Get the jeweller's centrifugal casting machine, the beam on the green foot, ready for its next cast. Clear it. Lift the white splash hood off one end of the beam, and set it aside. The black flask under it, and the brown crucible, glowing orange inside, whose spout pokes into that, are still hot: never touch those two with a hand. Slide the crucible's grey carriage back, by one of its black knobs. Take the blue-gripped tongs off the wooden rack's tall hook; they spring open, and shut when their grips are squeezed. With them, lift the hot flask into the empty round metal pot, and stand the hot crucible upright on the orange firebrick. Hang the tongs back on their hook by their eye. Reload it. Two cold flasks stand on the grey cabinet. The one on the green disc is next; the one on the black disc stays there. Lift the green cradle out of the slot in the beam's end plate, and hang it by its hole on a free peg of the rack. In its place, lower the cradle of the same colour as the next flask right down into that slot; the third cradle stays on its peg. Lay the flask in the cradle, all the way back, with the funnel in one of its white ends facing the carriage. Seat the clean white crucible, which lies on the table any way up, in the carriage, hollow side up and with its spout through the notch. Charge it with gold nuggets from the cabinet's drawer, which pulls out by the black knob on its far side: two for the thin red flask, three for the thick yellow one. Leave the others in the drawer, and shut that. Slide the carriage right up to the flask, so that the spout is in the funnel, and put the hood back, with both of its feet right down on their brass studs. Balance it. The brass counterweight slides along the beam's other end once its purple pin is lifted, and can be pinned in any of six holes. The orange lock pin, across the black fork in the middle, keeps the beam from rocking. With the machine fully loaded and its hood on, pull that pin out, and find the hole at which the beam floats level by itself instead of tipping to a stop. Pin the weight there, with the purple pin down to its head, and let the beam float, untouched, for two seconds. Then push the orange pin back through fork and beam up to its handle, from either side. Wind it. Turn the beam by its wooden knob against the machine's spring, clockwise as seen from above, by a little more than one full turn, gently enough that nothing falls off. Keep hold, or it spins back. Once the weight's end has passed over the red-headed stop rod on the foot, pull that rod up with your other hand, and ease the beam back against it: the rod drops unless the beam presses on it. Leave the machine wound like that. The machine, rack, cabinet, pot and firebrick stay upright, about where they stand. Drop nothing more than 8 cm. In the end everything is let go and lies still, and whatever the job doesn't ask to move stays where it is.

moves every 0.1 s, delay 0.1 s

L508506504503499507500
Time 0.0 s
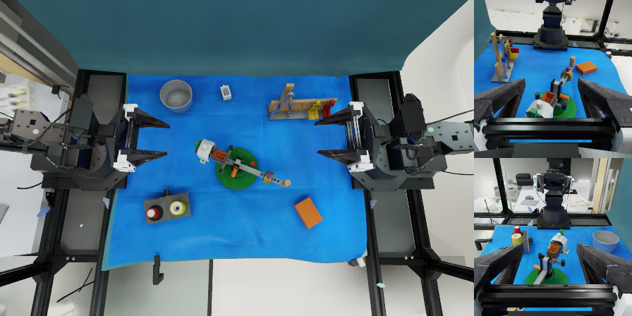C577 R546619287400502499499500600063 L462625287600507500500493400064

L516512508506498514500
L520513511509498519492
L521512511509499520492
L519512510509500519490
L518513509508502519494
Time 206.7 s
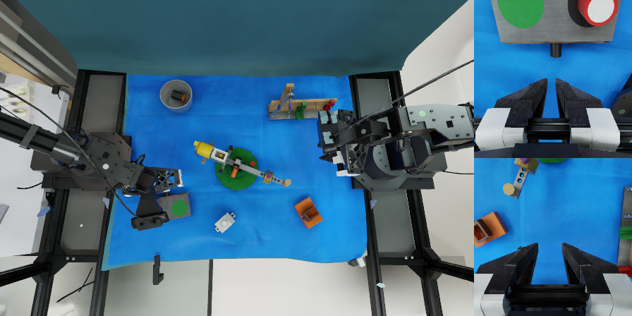C577 R556644285466594498495500600028 L446672264501600499402501480009

L534491485495487497500
L535497484494487497508
L536500483494488497508
L537500482494488497505
L538499482494488497507
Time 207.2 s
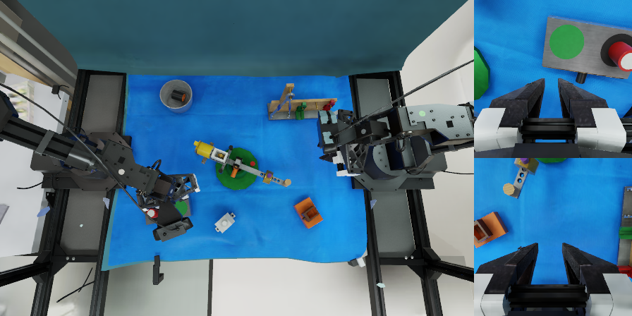C577 R556644285466594498495500600028 L463668255507599490408503462016

L538500483494488497507
L537500482494489496500
L537499481494489496507
L538498481494489496506
L535498484494489496500
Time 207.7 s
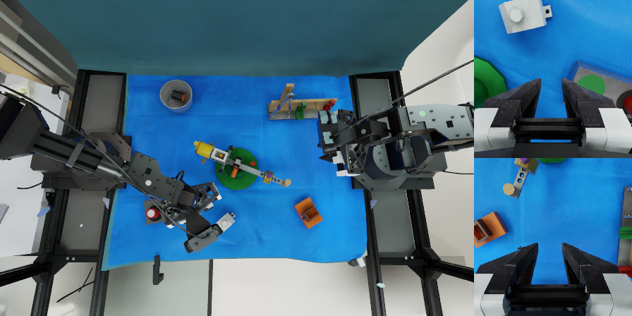C577 R556644285466594498495500600028 L479669245514597483415503447027

L525498491496492497500
L522498492496493497507
L520497493497494498507
L520497494497494498500
L517497496498495498500
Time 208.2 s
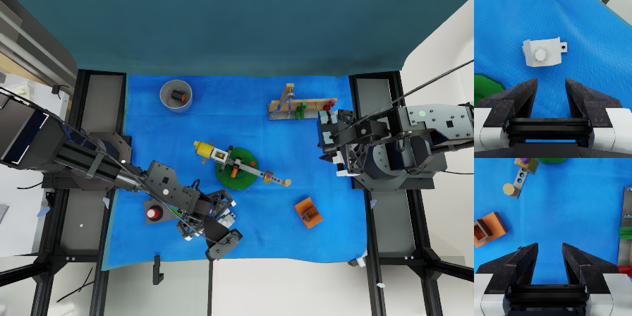C577 R556644285466594498495500600028 L488669239519596479421502438034

L514497498498496498500
L512496499498496498500
L511497500498496498500
L511496500499497498500
L510496500499497498500
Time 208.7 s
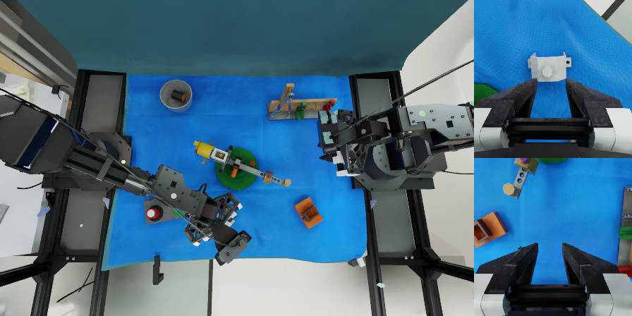C577 R556644285466594498495500600028 L492669236521595477424501435034

L509496500499497498500
L507496502499497498500
L506497504
L504496505
L503496505
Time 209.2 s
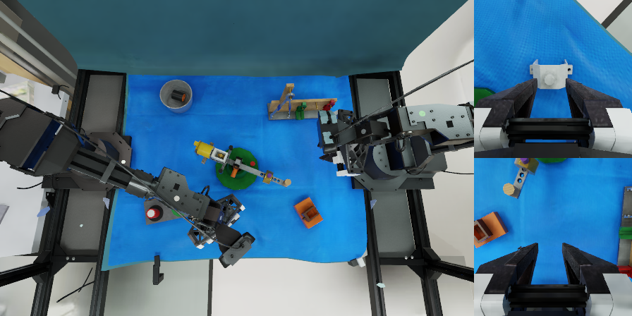C577 R556644285466594498495500600028 L494669235523595476425501433034

L503496505
L503496505
L503497505
L502497504
L502497504
L502497504
L502497503
L500497502
L499498501
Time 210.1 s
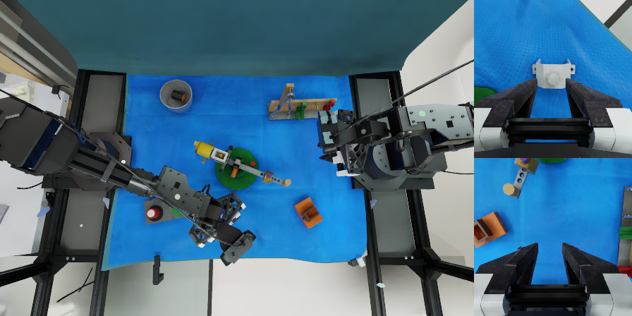C577 R556644285466594498495500600028 L495669236523594476426501433034

hold
hold
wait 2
L499506500
L499512499500501501500
L499514499
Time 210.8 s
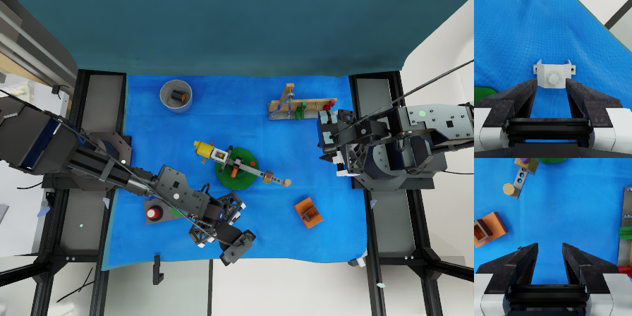C577 R556644285466594498495500600028 L495669236525594476426502433034

L498517500
L497518500499501502500
L497516500
L497516500
L498517501
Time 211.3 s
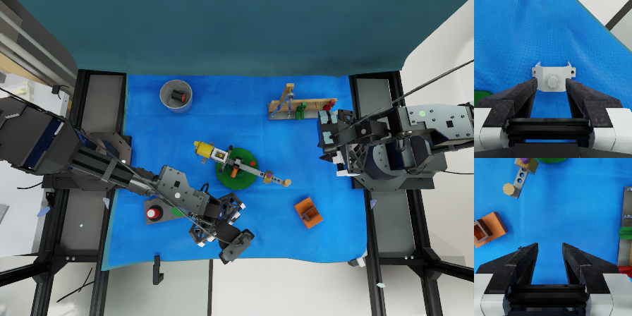C577 R556644285466594498495500600028 L495671236525593474426502433034

L498517500
L498515501
L498512501
L497511500
L498509500
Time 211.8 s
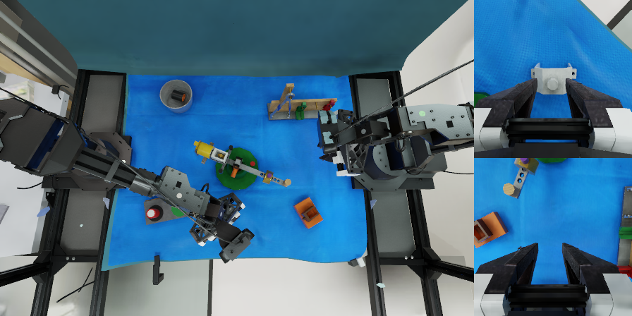C577 R556644285466594498495500600028 L495673236525593474426502433034

L497509500
L497510501
L498507500
L499505500
L499502500
hold
